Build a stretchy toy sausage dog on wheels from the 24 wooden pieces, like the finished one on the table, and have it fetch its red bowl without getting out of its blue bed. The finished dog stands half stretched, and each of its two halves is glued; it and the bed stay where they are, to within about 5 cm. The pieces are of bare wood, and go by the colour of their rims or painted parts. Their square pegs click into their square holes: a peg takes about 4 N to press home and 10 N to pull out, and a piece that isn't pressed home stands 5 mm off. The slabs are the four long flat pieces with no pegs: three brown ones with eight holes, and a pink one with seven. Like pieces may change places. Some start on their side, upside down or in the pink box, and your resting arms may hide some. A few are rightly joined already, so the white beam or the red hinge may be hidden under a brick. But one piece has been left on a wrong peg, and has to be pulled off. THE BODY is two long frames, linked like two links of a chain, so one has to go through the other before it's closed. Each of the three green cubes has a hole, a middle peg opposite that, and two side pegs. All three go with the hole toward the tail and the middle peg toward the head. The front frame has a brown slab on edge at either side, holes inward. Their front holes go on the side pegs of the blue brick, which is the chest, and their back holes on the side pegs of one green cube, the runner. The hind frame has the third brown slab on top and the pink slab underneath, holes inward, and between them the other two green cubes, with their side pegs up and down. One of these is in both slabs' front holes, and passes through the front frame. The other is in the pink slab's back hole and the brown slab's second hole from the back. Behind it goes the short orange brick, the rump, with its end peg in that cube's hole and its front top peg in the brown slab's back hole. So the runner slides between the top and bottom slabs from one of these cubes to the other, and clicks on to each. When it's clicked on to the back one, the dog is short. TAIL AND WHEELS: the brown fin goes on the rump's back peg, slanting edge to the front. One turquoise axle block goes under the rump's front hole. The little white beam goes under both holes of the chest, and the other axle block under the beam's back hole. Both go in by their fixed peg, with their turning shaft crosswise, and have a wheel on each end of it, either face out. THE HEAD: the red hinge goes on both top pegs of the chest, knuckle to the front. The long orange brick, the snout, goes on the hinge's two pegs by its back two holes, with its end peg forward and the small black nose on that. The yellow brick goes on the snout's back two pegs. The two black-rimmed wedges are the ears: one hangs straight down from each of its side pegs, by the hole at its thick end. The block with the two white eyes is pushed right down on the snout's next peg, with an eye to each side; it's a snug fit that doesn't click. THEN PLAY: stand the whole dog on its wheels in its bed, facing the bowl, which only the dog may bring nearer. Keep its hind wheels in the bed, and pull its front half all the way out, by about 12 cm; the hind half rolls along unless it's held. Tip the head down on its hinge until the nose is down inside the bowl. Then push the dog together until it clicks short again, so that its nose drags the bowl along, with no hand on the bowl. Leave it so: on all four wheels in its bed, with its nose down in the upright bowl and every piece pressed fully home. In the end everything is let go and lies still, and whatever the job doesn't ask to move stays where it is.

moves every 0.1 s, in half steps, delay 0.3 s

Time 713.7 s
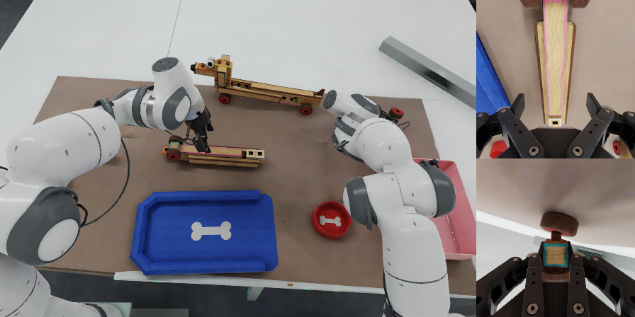C558 R655736438587548513472526592032e588655321 L477719396526596499505500600087e410619294

R501510514
R499508514
R497508512
R496508508
R494508504
